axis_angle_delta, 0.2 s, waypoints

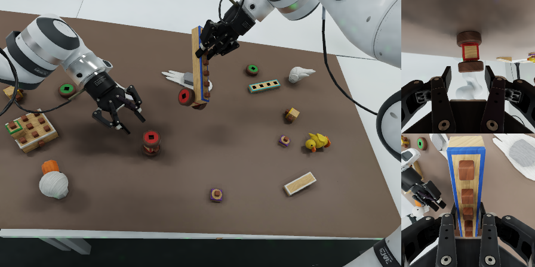R 594 -92 201, -21 57 -80, 28 -75 -60, 32. L 415 85 80, -56 -70 -44, 76 -65 7, 54. Camera 8 11 714, 52 -15 -84, -2 -99 16

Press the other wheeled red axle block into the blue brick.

right position: -2.3 -7.7 -0.4; rotation: -0.91 -0.39 0.15 9.8; gripper: 0.0
left position: -0.1 -1.7 -2.1; rotation: 0.71 0.06 -0.71 7.8; gripper: 5.4
